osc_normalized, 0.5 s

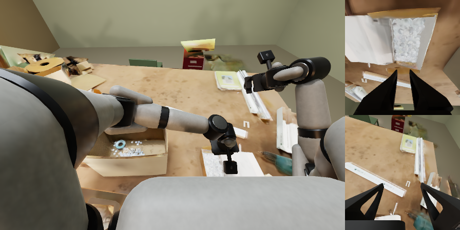R 553 -309 345, 75 -13 -65, 2 -98 21, 89. L 351 -146 126, 17 0 -99, -2 100 0, 29. Base. Camera 62 58 659, 70 0 -72, 0 -100 0

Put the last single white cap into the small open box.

[0.000, 0.000, 0.000, 0.000, 0.000, 0.000, -0.98, -0.033, -0.003, 0.440, 0.005, 0.002, 0.002, -0.20, 0.000, 0.000, 0.000]
